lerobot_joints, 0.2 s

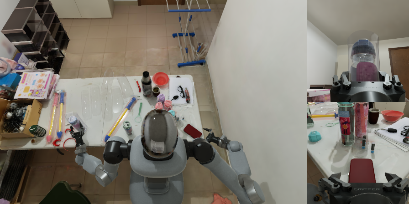R joints -125 44 57 99 27 15 -53, 238 -352 83, 54 65 -53, 77 -64 0, 101. L joints 86 -74 -83 -54 -54 -46 66, 304 655 170, 87 22 43, 25 -97 -1, 64. Camera -190 14 1410, 48 1 -88, 0 -100 -1
{"right_j1.pos": -125.1, "right_j2.pos": 43.8, "right_j3.pos": 57.3, "right_j4.pos": 99.0, "right_j5.pos": 27.3, "right_j6.pos": 15.1, "right_j7.pos": -52.9, "right_grip.pos": 99, "left_j1.pos": 85.7, "left_j2.pos": -74.0, "left_j3.pos": -83.0, "left_j4.pos": -53.8, "left_j5.pos": -54.4, "left_j6.pos": -45.7, "left_j7.pos": 66.5, "left_grip.pos": 63}

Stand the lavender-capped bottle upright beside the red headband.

{"right_j1.pos": -125.1, "right_j2.pos": 43.8, "right_j3.pos": 57.3, "right_j4.pos": 99.0, "right_j5.pos": 27.3, "right_j6.pos": 15.1, "right_j7.pos": -52.9, "right_grip.pos": 100, "left_j1.pos": 84.3, "left_j2.pos": -74.8, "left_j3.pos": -85.8, "left_j4.pos": -53.2, "left_j5.pos": -53.0, "left_j6.pos": -44.6, "left_j7.pos": 67.9, "left_grip.pos": 23}
